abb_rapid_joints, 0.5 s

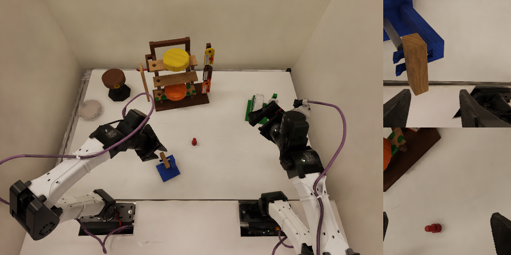R joints 8 42 51 -33 4 43, 266 -256 279, 90 6 -43, -23 -77 -59, 82. L joints -37 66 56 -50 6 -70, 188 103 179, 34 -38 -86, 42 -76 50, 40. Camera -166 -8 964, 50 -1 -86, 0 -100 1
T_ROB_R: MoveAbsJ [8.1,42.1,50.5,-33.5,4.1,42.9], vmax, fine, tool0;
T_ROB_R: g_MoveTo 82.4;
T_ROB_L: MoveAbsJ [-36.7,66.0,55.8,-50.3,6.0,-69.5], vmax, fine, tool0;
T_ROB_L: g_MoveTo 40.0;

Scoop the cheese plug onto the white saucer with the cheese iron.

T_ROB_L: MoveAbsJ [-49.2,76.3,65.1,-63.0,0.8,-78.0], vmax, fine, tool0;
T_ROB_L: g_MoveTo 40.4;
